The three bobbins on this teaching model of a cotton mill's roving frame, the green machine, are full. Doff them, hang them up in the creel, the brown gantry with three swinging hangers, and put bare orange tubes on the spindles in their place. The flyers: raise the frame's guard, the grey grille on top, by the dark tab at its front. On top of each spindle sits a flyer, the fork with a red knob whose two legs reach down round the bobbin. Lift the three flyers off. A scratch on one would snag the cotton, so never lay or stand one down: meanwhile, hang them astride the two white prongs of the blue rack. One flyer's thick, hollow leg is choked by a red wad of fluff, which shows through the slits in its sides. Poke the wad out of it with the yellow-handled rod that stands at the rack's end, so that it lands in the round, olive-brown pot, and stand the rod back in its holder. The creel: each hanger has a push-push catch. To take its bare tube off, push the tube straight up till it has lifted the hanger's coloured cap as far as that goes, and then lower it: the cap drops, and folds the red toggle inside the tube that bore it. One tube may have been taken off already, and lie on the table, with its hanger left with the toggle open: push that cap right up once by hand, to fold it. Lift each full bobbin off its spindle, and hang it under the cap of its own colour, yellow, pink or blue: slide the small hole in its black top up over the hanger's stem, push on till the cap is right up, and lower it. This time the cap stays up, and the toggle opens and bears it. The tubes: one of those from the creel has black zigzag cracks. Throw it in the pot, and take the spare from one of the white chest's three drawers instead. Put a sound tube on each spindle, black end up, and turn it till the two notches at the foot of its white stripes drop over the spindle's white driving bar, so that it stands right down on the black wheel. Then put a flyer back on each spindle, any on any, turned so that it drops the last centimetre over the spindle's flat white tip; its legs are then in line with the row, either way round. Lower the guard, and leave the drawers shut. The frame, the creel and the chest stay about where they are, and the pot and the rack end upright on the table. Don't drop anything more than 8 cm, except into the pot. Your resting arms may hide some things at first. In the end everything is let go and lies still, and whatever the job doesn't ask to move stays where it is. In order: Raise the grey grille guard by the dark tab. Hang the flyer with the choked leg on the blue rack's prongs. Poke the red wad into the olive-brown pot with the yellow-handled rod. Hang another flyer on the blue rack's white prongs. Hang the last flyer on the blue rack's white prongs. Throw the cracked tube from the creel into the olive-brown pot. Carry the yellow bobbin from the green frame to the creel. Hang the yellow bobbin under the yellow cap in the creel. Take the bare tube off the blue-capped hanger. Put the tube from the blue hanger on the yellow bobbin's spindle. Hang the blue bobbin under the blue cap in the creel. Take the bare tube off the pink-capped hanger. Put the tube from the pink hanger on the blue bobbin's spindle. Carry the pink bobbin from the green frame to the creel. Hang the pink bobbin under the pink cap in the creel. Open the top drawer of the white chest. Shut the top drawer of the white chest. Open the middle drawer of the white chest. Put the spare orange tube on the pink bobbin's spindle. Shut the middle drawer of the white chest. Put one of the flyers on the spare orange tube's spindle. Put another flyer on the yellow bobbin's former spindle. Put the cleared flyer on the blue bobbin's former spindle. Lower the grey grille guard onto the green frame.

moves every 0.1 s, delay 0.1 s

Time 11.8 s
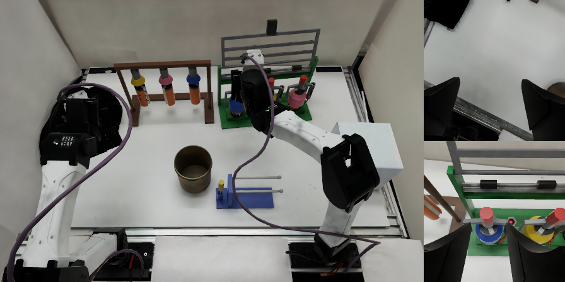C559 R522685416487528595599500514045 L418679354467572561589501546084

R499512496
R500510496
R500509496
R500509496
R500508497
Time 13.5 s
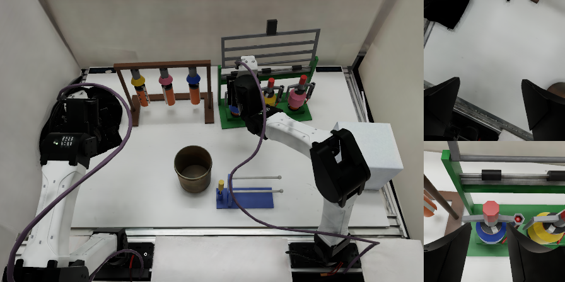C559 R519693419489531594599497513045 L418679354467572561589501546084

R499491516
R498492514
R499495512
R499496509
R499495508
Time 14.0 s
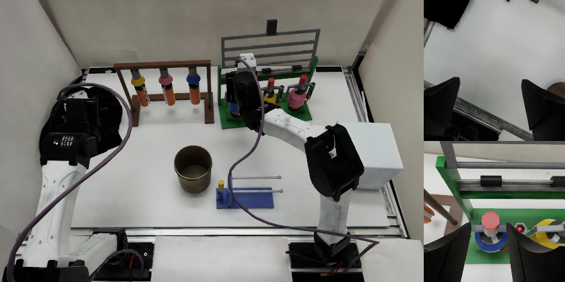C559 R519695422489532594599498513045 L418679354467572561589501546084

R499495508503499502500
R499497507503499501500
R499497506
R500497505
R501497504
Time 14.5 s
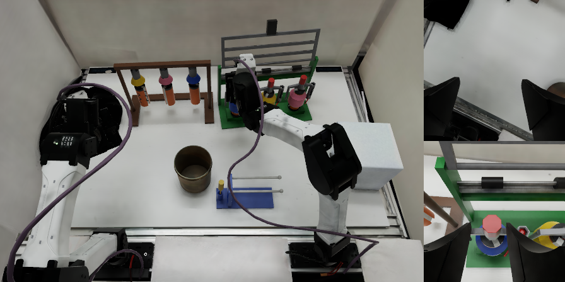C559 R519696423488530595599498513045 L418679354467572561589501546084

R502496503
R502497503
R502497503
R502498503
R501498502500499500460
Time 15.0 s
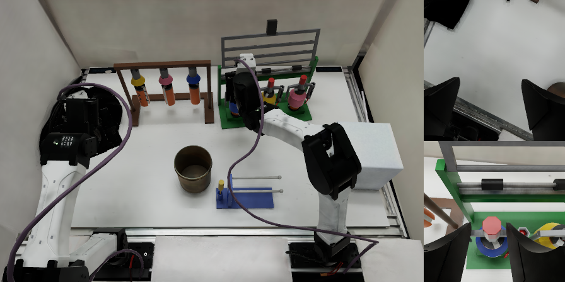C559 R519695423488529595599499513045 L418679354467572561589501546084

R500498501500499500460
R499498501500499500468
R497498500500499501482
R497498500500500501482
R498498500500500501482
R499498500
R500498501
R499498501
R499498500
R499498500
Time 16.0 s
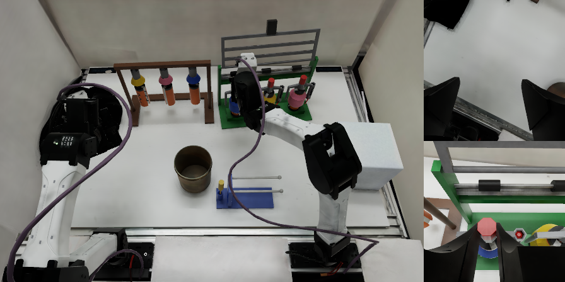C559 R520695424488529595599498513020 L418679354467572561589501546084

R500498501
hold
hold
R499498500
R499498500
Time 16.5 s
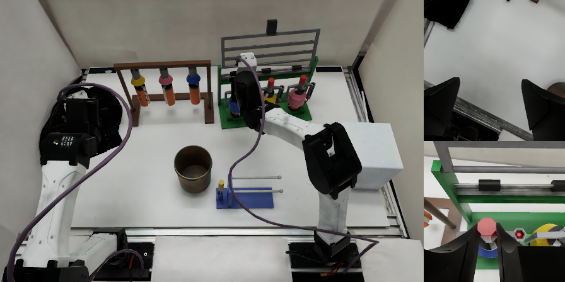C559 R520695424489530595599498513020 L418679354467572561589501546084

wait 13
R500493500502500501508
R500487500503500502500
R500482500503500502500
R500478500503500502500
R500478500503500502500
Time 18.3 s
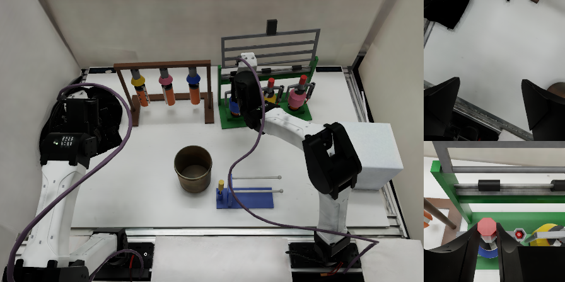C559 R520695424489530595599499512020 L418679354467572561589501546084

R500479500503500502500
R500480500504500502500
R500480500504500502500
R500480500504500502500
R500480500504500502500
R500480500504500502500
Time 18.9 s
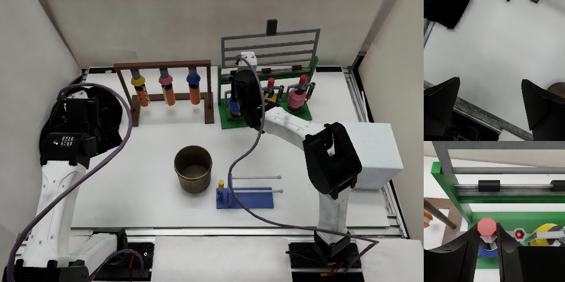C559 R520695424489531595599498512020 L418679354467572561589501546084

R500481500504500502500
R500482500504500502500
R500485500503500502500
R500492500
hold
